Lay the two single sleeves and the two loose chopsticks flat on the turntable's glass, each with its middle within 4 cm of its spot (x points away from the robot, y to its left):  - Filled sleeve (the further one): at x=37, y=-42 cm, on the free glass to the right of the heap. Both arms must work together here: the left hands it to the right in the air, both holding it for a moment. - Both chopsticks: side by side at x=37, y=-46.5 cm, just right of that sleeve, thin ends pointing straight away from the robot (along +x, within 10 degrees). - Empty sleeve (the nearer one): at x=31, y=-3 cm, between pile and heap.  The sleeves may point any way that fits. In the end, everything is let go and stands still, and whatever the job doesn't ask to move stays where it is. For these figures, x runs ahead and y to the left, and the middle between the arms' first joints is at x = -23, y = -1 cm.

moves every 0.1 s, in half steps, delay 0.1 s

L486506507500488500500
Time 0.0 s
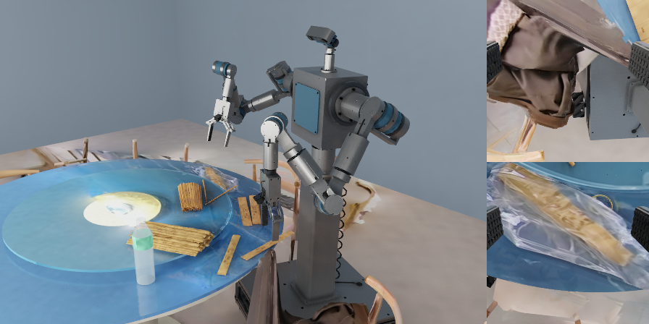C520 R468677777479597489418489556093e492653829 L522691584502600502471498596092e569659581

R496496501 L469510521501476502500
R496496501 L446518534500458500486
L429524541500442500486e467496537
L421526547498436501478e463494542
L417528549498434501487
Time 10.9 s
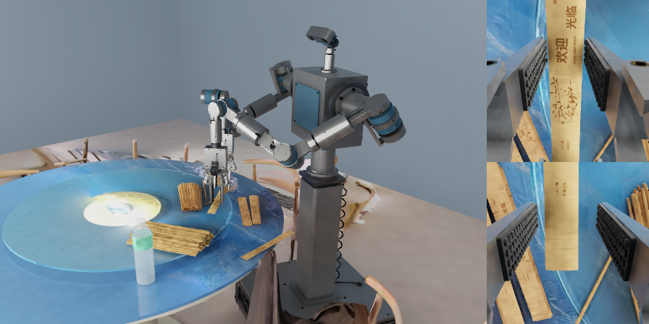C520 R479693686496599483401499517045e492650761 L475695658500600499401500517030e535632620

R501516494500500500490 L502500511
R499504498500500500490 L500500510
R500500500500500500490 L500500510
R500500500500500500490 L502500511
R500500500500500500490 L502500511
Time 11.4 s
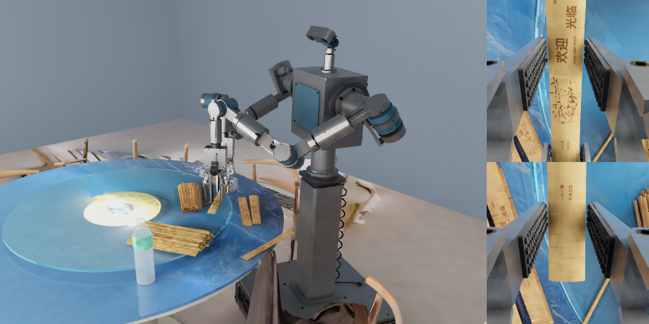C520 R479695685497598483401500517030e494652761 L475695658500600499401500516030e535632620

R500500500500500500490 L501500509
R500500500500500500495 L501498509
R500500500500500500495 L501498512
R500500500500500500495 L501500512
R500500500500500500505 L501500509
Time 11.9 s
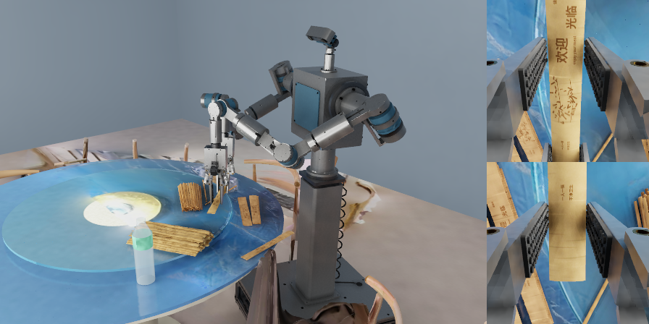C520 R479695685497598483401500516030e494652761 L475695658500600499401500516030e535632620

L501500509
L502500511
L502498511
L501500509
L500500510
L500500510
L501498512
L502498511
L501500509
L501500509
L501500509
L501500509
L502500511
L501500512
L500500507
L502498506
L502500506
L500500507
L499498506
L502500506
L502500506
L502500506
L500500507
L500500507500500500516
L502500506500500500516
L502498506502502499512
L499500506
L500500507
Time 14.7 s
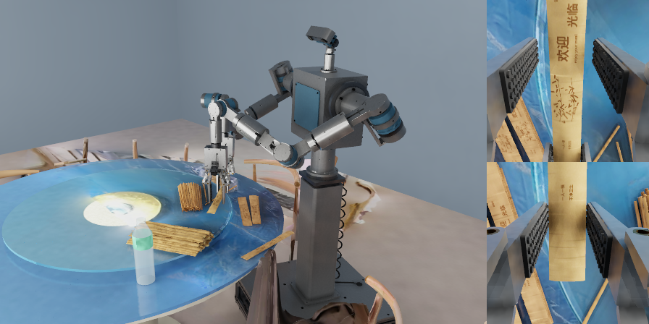C520 R479695685497598483401500516030e494652761 L475695658501600498401501517044e535631621

L500500507
L502500506
L501476504
L501452504501504502500
R488500518500508500500 L539466490497518502500
R476502536500514500500 L578490473494530502500e518536434
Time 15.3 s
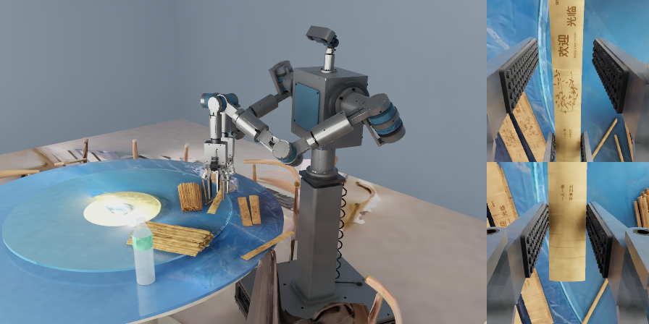C520 R479695686497599483402500519030e494653762 L477688657499600497403499522044e536632617

R456504564500524500500e504524531 L605520459494532502500e533560417
R443504583500532500500e505528543 L615534453494532502500
R435506596502538499500 L621542454494532502500
R429506602500540500500 L619540455494532502500
R427506606500540500500 L618540453494532502500
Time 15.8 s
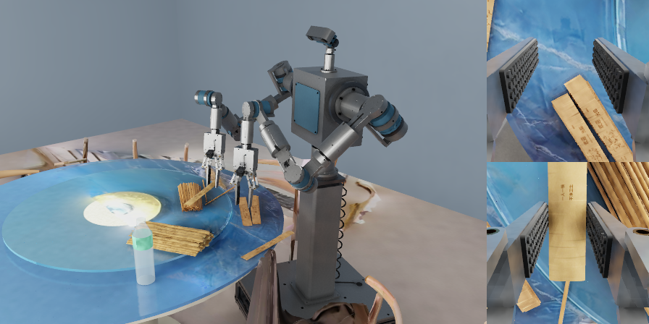C520 R464696707492598485411500546030e493657774 L507695645495600492414500550044e547647601

R428506607500540500500 L618538453494532502500e575580468
R430506606500540500500 L607546458493530500500e572568478
R430506606500540500500 L573544476492520491500
R460502562502522499500 L538528488494512492500
R490500517e503504498 L519514496499506496500
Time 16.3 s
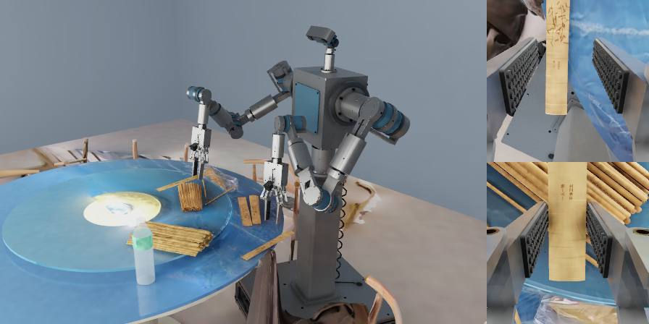C520 R447698732488599489431500573030e491660787 L528705636496599485426507567044e559659593

Re507506488 L508506502
L502502503
L501500504
L501500504
L501500504
